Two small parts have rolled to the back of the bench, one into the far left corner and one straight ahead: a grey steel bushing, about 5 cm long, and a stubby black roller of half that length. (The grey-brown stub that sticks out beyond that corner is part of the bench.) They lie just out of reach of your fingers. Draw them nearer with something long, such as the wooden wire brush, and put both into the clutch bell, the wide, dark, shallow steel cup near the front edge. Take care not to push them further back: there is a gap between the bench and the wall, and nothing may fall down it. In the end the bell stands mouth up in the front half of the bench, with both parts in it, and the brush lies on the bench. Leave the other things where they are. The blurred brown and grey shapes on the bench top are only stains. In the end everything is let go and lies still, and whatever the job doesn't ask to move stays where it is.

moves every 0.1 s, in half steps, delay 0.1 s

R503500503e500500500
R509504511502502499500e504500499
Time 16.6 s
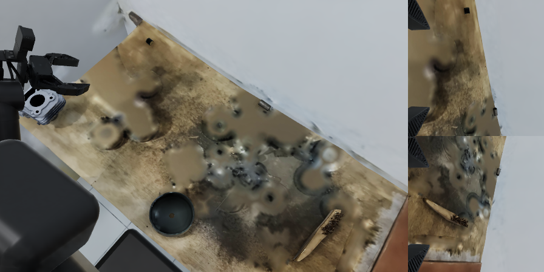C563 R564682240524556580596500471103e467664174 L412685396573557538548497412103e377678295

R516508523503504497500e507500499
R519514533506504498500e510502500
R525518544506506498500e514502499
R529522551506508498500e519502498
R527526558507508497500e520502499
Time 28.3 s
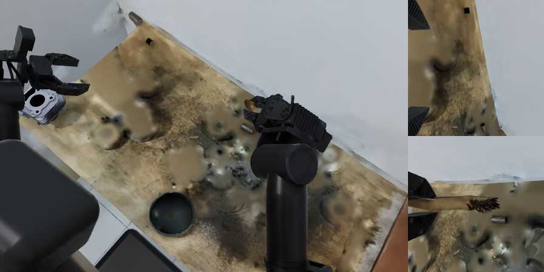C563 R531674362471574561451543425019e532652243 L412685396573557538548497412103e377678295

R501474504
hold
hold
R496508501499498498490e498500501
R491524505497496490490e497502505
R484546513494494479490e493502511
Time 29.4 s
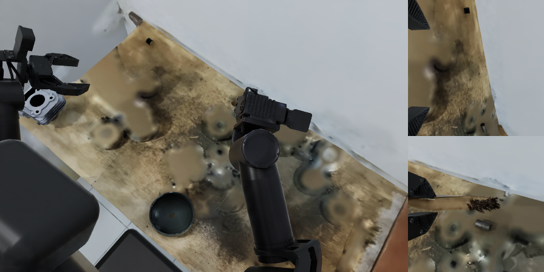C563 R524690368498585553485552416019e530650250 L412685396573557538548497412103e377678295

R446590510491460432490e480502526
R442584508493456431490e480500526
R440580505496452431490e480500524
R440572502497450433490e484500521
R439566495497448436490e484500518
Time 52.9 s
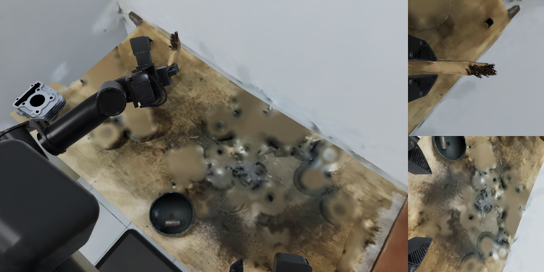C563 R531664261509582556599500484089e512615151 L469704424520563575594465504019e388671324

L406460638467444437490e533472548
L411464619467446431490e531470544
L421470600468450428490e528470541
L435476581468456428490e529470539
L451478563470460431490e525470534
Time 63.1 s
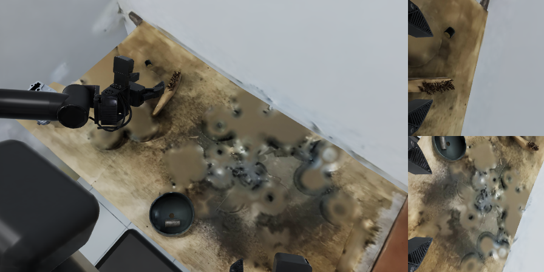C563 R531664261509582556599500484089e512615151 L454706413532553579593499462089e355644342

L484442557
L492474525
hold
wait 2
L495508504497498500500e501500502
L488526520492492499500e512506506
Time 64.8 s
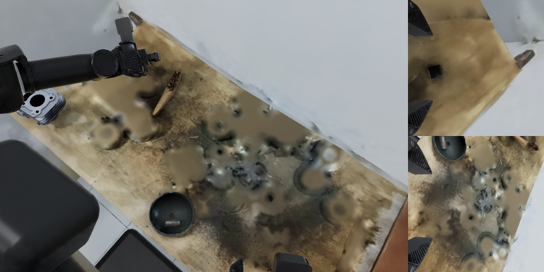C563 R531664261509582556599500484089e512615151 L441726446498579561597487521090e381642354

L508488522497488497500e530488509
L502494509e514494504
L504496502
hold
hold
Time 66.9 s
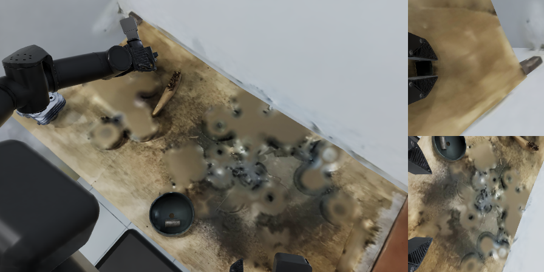C563 R531664261509582556599500484089e512615151 L443733451495581559595485528023e395642354

L500422490
L508408465498516504490
L516412438495530507490
L518418424492536509490
L514418425492534509490
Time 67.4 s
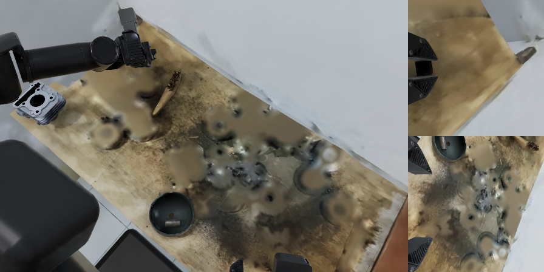C563 R531664261509582556599500484089e512615151 L445716440499583556598491515023e380636357

L518414426493534508490
L518414426493536508490
L513444461497520503490
L503474497
L500494503
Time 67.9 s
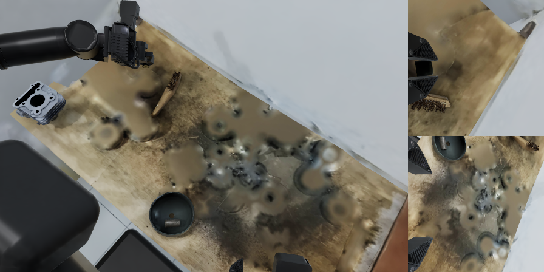C563 R531664261509582556599500484089e512615151 L449700424507587550599497490023e368627357

hold
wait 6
L525508474496508501490e510502502
L589532397485532504490e538512508
L659558289474562509490e575520514
L687564194467588514490e609522514
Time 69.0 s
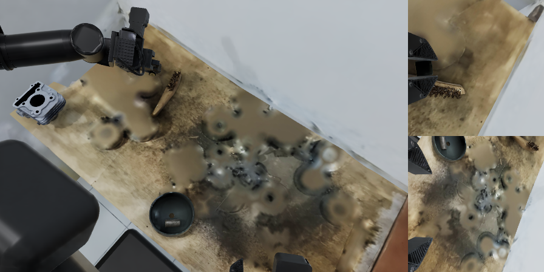C563 R531664261509582556599500484089e512615151 L460704410512590542597498476023e373628358

L614534297482558509490e574512509
L582524277483566511490e583504504
L554528199481592521490e614498500
L537518266486570514490e588500498
L492510309493566516490e582492493
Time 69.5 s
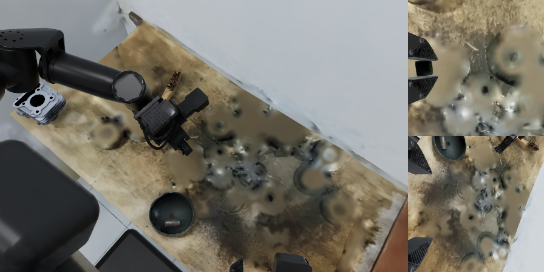C563 R531664261509582556599500484089e512615151 L485714342517598510561498421023e397630360

L449512294495580525490e595484487
L431510294493582523490e597484483
L446504395499550514490e558486489
L477502465501520507490e523494494
L496502495
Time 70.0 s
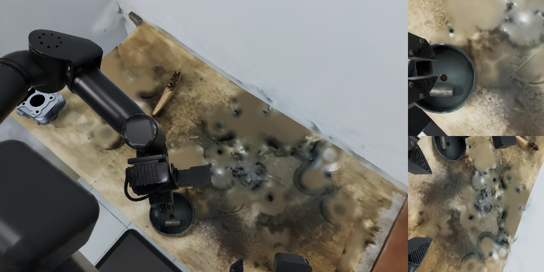C563 R531664261509582556599500484089e512615151 L474716303504600500512499401023e414628357

hold
hold
hold
L500514500
L502526499
L499532498
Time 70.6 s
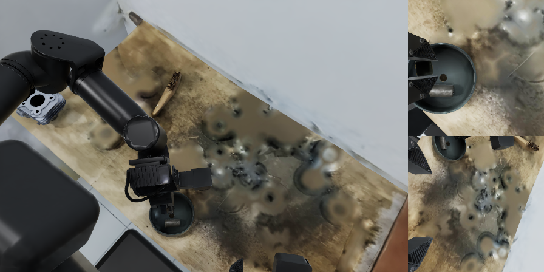C563 R531664261509582556599500484089e512615151 L475718304504600501511500401023e416629357

L499532498500500500490
L499532498
L499532496
L500532497e506506495
L500522497e503502497
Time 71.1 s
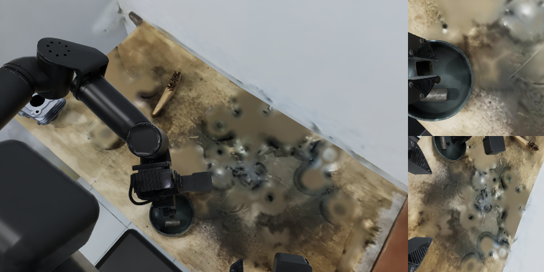C563 R531664261509582556599500484089e512615151 L475725303504600501511500401023e416632355

L498514501
L500512500
L499510498499498498514
L497506497499500498514
L496502498500500500512
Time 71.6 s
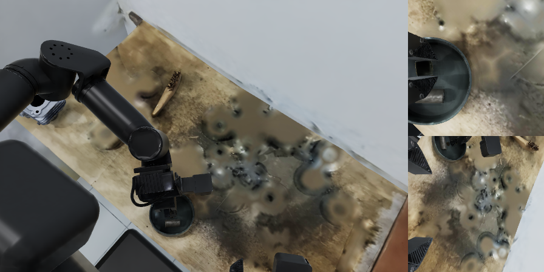C563 R531664261509582556599500484089e512615151 L476728304505600501512500401027e417632355

L497500497500500500505
hold
hold
hold
hold
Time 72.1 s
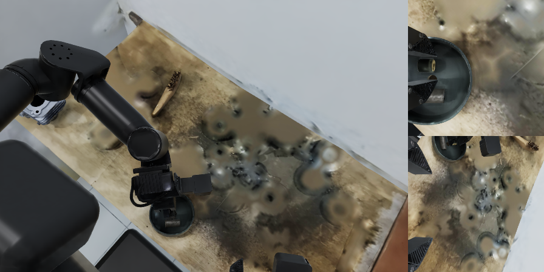C563 R531664261509582556599500484089e512615151 L475728303505600501511500401035e416632355

L498456501
L497408500
L511380507500500497540
L512378508502500496540
L513426510503500495540e506440513
L512474508502500496527e508464507
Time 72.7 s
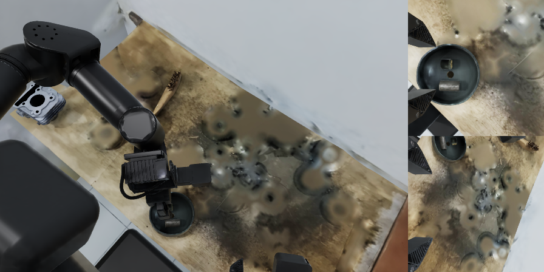C563 R531664261509582556599500484089e512615151 L474706302504600499512499401068e415623358

L502498509503502500515
L501498502501502502507
hold
hold
hold
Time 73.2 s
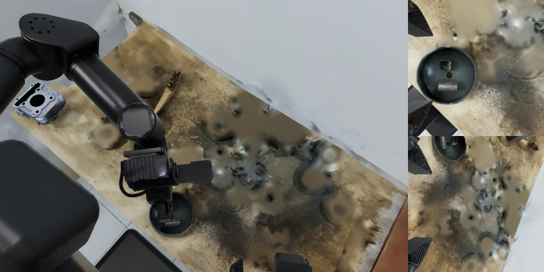C563 R531664261509582556599500484089e512615151 L475705303504600500512500401090e416619359

hold
hold
hold
hold
hold
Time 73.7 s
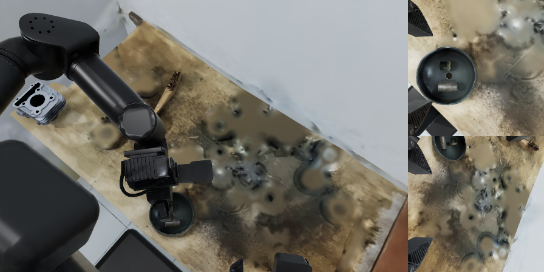C563 R531664261509582556599500484089e512615151 L475705303504600500511500401090e416619359

hold
hold
hold
hold
hold
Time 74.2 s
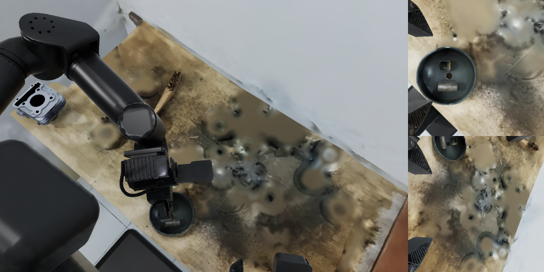C563 R531664261509582556599500484089e512615151 L475705303504600500511500401090e416619359

hold
hold
hold
hold
hold
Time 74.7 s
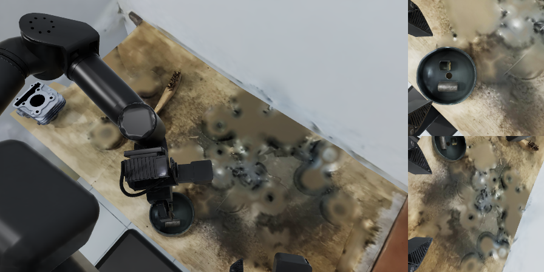C563 R531664261509582556599500484089e512615151 L475705303504600500511500401090e416619359

done
